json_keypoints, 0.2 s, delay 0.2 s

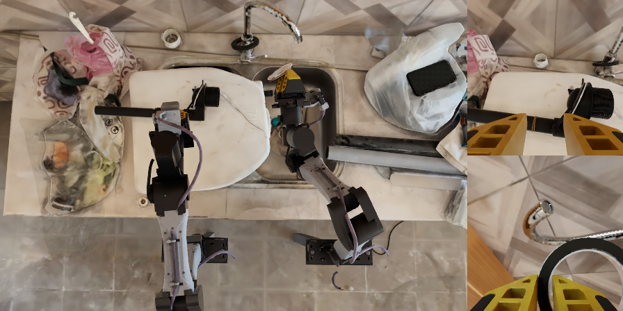R 486 -33 291, 96 10 25, 20 37 -91, 9. L 365 269 315, 87 9 -49, 10 -99 -1, 28. Camera 113 107 1343, 14 0 -99, 2 -100 0
{"right": {"points": [370.5, -44.3, 260.5, 483.1, -38.2, 304.0, 489.0, -27.5, 277.4]}, "left": {"points": [260.5, 257.7, 373.0, 367.1, 244.9, 314.4, 362.3, 292.4, 314.7]}}

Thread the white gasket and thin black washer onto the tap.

{"right": {"points": [409.1, -85.0, 228.1, 519.3, -97.6, 274.9, 525.8, -89.9, 257.6]}, "left": {"points": [260.5, 257.9, 373.0, 367.2, 244.8, 314.5, 362.3, 293.0, 314.8]}}
